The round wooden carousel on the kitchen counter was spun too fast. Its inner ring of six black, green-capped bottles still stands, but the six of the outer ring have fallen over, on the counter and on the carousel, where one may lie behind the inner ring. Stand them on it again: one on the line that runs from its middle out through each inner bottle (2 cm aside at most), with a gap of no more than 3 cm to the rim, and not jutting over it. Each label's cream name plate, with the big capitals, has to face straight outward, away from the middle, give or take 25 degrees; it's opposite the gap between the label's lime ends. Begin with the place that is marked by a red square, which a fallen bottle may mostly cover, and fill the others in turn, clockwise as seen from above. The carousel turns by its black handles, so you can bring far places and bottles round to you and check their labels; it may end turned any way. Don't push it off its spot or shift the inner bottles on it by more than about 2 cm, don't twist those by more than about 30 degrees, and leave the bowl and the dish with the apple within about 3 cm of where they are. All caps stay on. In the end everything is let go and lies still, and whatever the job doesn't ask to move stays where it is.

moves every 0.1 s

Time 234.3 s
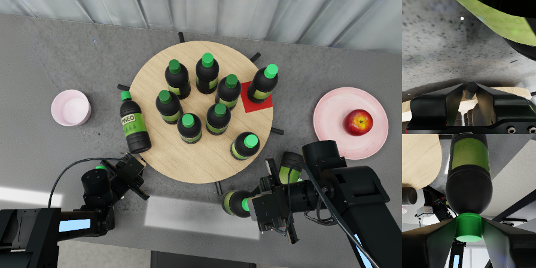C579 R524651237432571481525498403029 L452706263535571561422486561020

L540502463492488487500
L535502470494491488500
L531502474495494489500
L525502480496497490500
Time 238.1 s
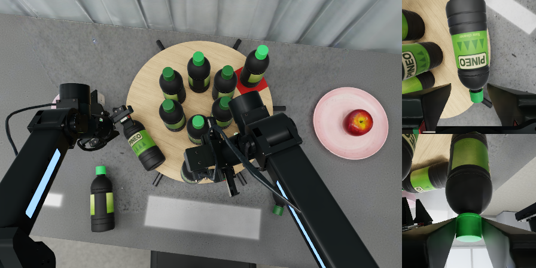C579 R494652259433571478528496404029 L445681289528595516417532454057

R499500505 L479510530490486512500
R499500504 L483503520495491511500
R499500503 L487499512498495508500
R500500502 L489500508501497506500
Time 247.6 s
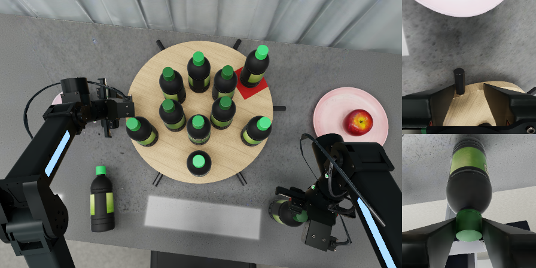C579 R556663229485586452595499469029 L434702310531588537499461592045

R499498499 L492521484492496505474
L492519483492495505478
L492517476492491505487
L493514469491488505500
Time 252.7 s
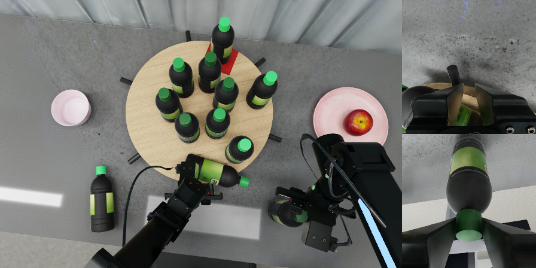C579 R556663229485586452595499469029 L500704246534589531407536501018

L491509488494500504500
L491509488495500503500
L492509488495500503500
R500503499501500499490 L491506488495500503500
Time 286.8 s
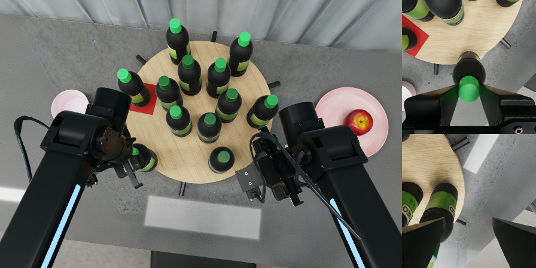C579 R533656256476596488537498407058 L459655268501600498551498414029

L529491521500483501490
L516491513500489502490
L505491504500494502490
L499493501500497502490
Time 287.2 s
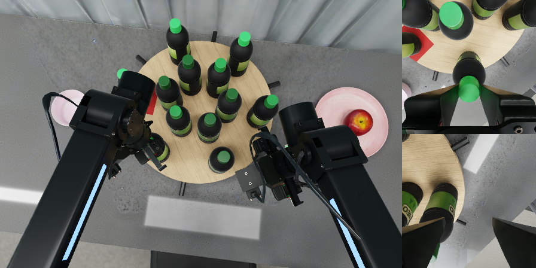C579 R533656256476596488537498407058 L466654273500600497561497421029

L496493500
L497493501
L497492501
L497492502
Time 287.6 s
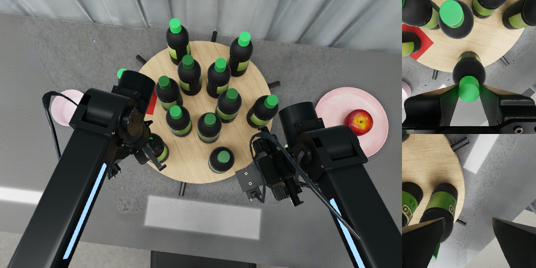C579 R533656256476596488537498407058 L465654273500600496561497421029

L498494501
L498496500
L499497500
L500497500
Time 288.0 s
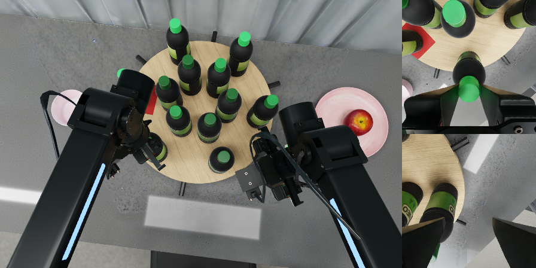C579 R533656256476596488537498407058 L465653273499600497562498421029

L500498500
hold
hold
hold
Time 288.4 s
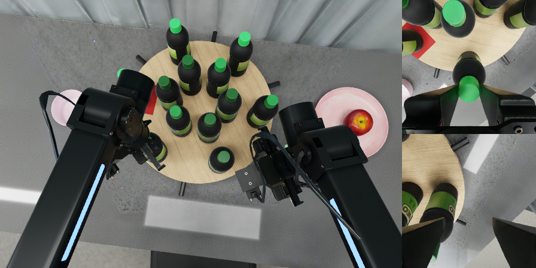C579 R533656256476596488537498407058 L465653273499600497562498421029

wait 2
L500504501501499499490
L500508501502497499490
L500511502502497498490
L500512502502497498490
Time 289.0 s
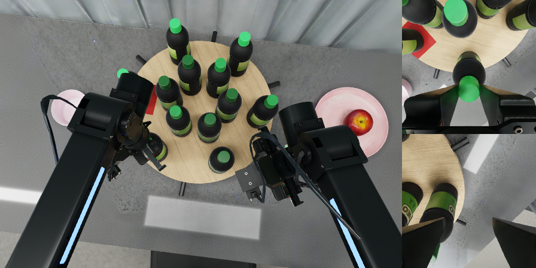C579 R533656256476596488537498407058 L465655273499600499564499423029

L501511502
L501510502
L502509501
L502509500
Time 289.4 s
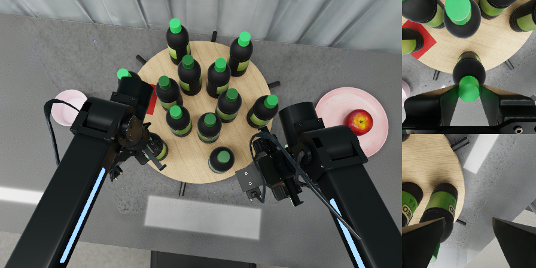C579 R533656256476596488537498407058 L464658273500600500565500424029

L502508500
L502506500
L502504500500500499529
L502503500500500499529
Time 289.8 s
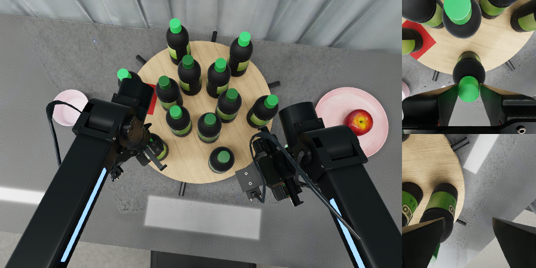C579 R533656256476596488537498407058 L464659274500600501565500424042

L501493499500500499525
L501488498498500500506
L493484486
L486486475497500500500
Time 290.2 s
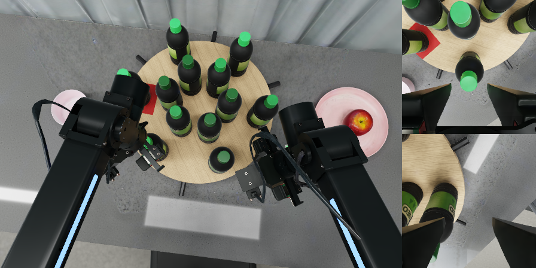C579 R533656256476596488537498407058 L464651272501600503565502424057

L477503462496500500500
L471519457497501500500
L478522466
L487515479
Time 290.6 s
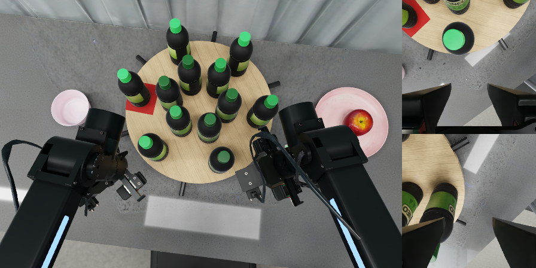C579 R533656256476596488537498407058 L454653258500600501565501424057

L495510491
L499509495
L501508498
L501507497
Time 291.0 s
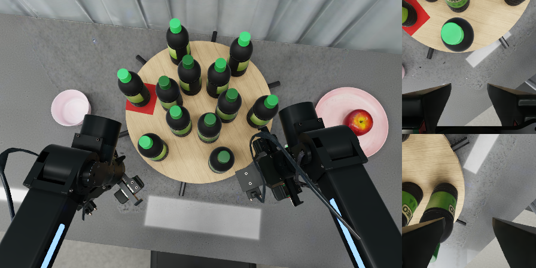C579 R533656256476596488537498407058 L453654257500600502565501424057

L501507497
L501507497
L501506498
L501504499
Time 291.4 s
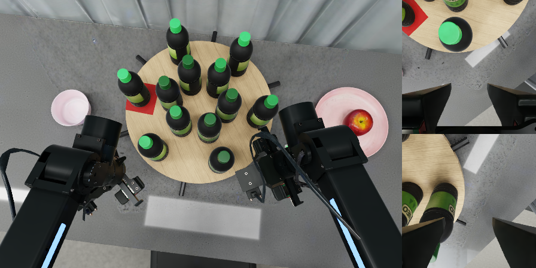C579 R533656256476596488537498407058 L454655256501600501565500424057

L500503499
L500502500
hold
hold
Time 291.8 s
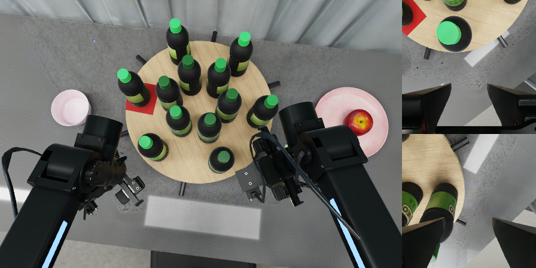C579 R533656256476596488537498407058 L454656256501600500565500424057

hold
hold
hold
hold
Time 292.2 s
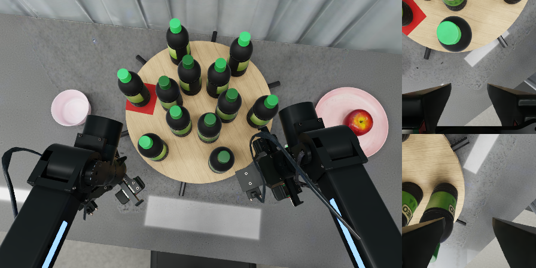C579 R533656256476596488537498407058 L454656256501600500565500424057

hold
hold
hold
hold
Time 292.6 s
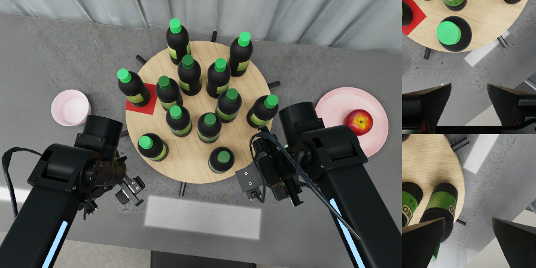C579 R533656256476596488537498407058 L454656256501600500565500424057

hold
hold
hold
hold
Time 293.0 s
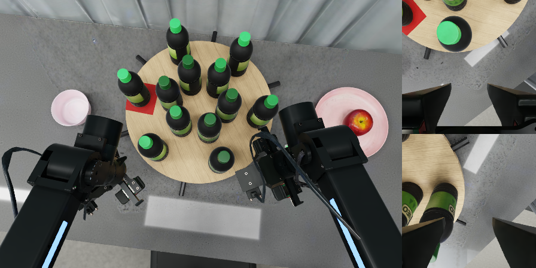C579 R533656256476596488537498407058 L454656256501600500565500424057

done
